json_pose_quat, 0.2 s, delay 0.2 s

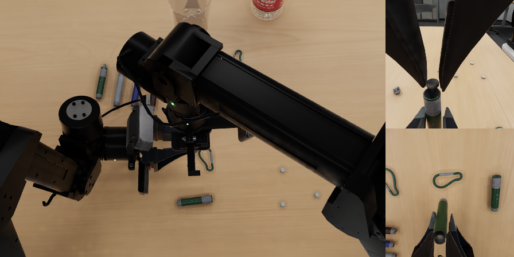R 264 34 117, 0 -1 -100, -100 0 0, 8. L 264 41 74, 0 -100 -9, -100 0 0, 13. Camera 0 2 864, 35 4 -94, -2 -100 -5
{"right": {"position": [0.264, 0.034, 0.117], "rotation": [0.004, 0.708, -0.706, 0.003], "gripper": 0.008}, "left": {"position": [0.264, 0.041, 0.074], "rotation": [0.479, 0.521, -0.522, 0.476], "gripper": 0.013}}

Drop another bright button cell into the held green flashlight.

{"right": {"position": [0.265, 0.035, 0.113], "rotation": [-0.001, 0.708, -0.706, 0.002], "gripper": 0.000}, "left": {"gripper": 0.000}}
